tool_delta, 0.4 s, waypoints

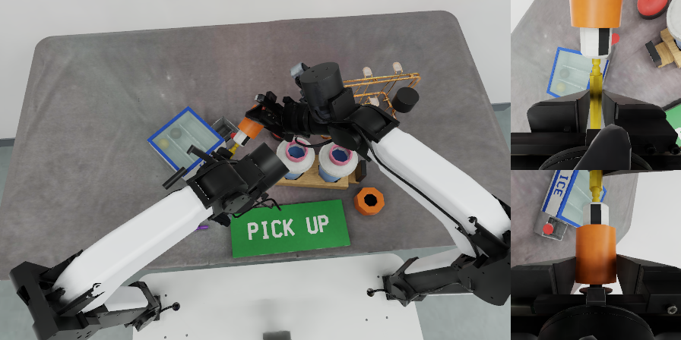R -4 552 317, -74 57 35, -60 -80 3, 42. L -69 592 237, -20 77 60, 78 50 -38, 13. Camera 796, -1 94 35, 100 1 0

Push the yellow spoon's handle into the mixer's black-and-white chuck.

R503499501500502500485 L516501498499502499487
